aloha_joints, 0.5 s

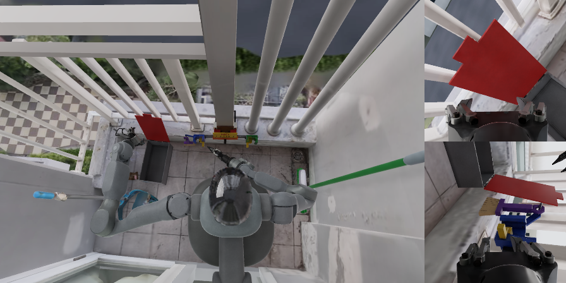R joints -47 56 -37 107 -67 -12 -10, 367 141 290, 54 77 -33, 16 29 94, 36. L joints 143 -19 -104 -106 -17 25 39, 422 569 422, 58 7 -81, -66 -55 -52, 79. Camera -11 6 1834, 26 7 -96, 4 -100 -7
[2.504, -0.331, -1.815, -1.852, -0.292, 0.434, 0.687, 0.82, -0.814, 0.979, -0.651, 1.864, -1.169, -0.205, -0.168, 0.37]

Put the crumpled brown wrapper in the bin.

[2.459, -0.435, -1.632, -1.847, -0.463, 0.423, 0.452, 0.83, -0.814, 0.979, -0.651, 1.864, -1.169, -0.205, -0.168, 0.35]
